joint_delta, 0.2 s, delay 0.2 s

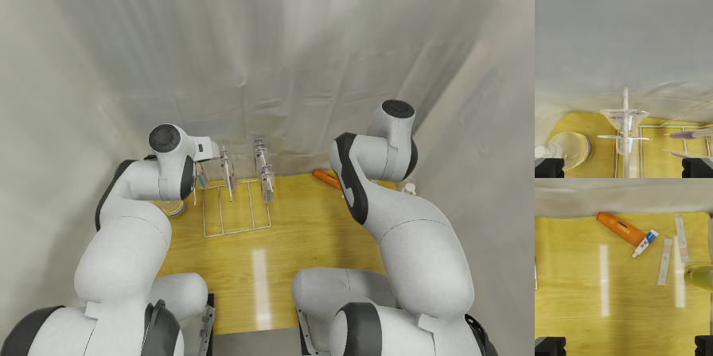R joints -7 -36 -11 -152 -8 116 31, 329 -348 347, -2 0 -100, 3 -100 0, 78. L joints 10 -32 -19 -159 -7 150 35, 418 183 328, 37 5 -93, 13 -99 -1, 74. Camera -91 -42 1126, 48 -2 -88, -5 -100 -1

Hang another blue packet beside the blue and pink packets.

L508561501513506547517499
